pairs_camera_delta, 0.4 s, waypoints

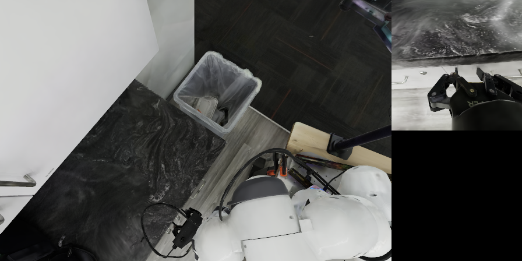R -79 381 1010, -61 -19 77, 61 -73 30, 60. Camera 998, 1 -25 -97

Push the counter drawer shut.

position x=-4 y=+0 z=+7 rotation rx=+2.4 ry=+1.2 rz=+0.2 grip=+1
